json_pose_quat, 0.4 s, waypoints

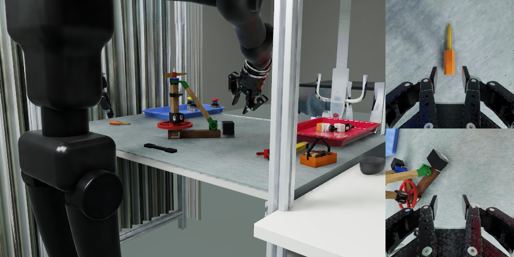R 430 -261 138, 36 58 -73, 13 -81 -57, 42. L 401 410 49, 25 -21 -94, -64 -77 0, 40. Camera -503 -952 289, 71 68 -19, 69 -72 -1
{"right": {"position": [0.430, -0.261, 0.138], "rotation": [0.309, -0.931, -0.003, -0.196], "gripper": 0.042}, "left": {"position": [0.401, 0.410, 0.049], "rotation": [0.057, 0.926, -0.337, 0.158], "gripper": 0.040}}

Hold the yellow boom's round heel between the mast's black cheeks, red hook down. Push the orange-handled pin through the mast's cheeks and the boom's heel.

{"right": {"position": [0.451, -0.381, 0.069], "rotation": [0.081, -0.959, -0.028, -0.271], "gripper": 0.043}, "left": {"rotation": [0.057, 0.926, -0.338, 0.158]}}
